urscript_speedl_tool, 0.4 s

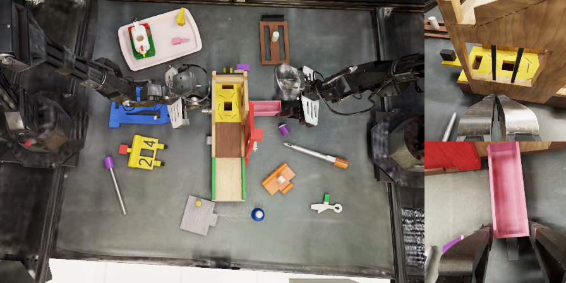R 173 844 310, -64 77 -1, 6 6 100, 33. L -16 838 326, 82 57 12, 14 0 -99, 0. Camera 863, 0 97 25, 100 0 0

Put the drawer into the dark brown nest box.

speedl(in_tool([0.005, 0.000, 0.007, 0.00, -0.01, -0.01]), a=5) # right
rq_move(137) # right
speedl(in_tool([0.000, 0.000, 0.000, 0.00, 0.00, 0.00]), a=5) # left
rq_move(255) # left
